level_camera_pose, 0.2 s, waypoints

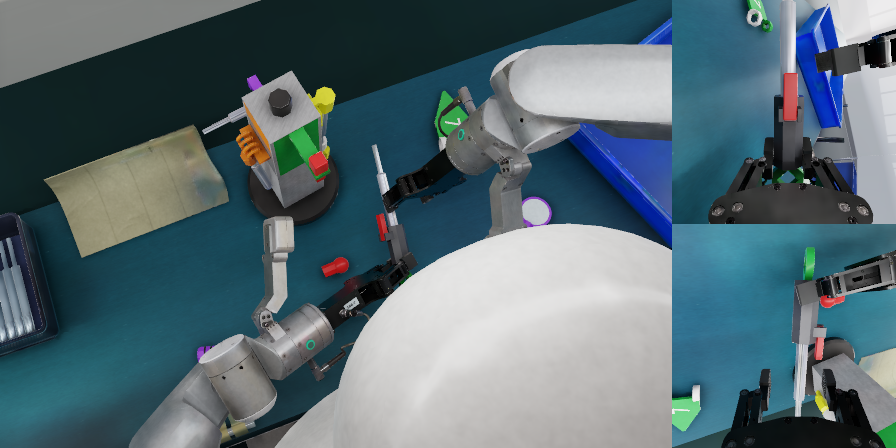R 93 907 285, -38 92 -9, -85 -39 -35, 47. L 81 961 211, 75 30 59, 45 -88 -12, 24. Camera 1034, 0 96 27, 100 0 0
R523727321462592491415461465047 L520740303575530559545412488024

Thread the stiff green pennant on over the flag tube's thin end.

R536734341475597503406476476048 L520740303575530559545412488000
